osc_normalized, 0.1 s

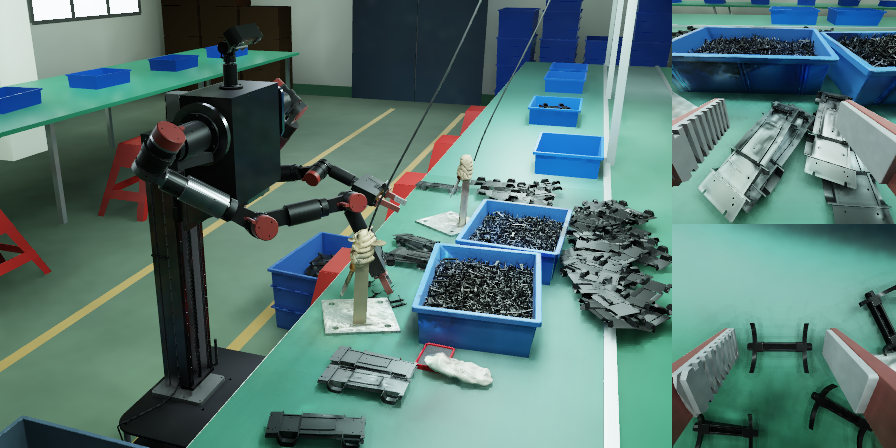R 453 66 20, 41 13 -90, 30 -95 0, 56. L 394 395 160, 93 -3 -36, -3 -100 0, 70. Camera 943 -1740 894, -32 88 -34, 94 34 0

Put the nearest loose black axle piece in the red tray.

[0.006, -0.001, -0.015, 0.000, 0.000, 0.000, -0.42, 0.000, 0.000, 0.000, 0.000, 0.000, 0.000, -1.00]
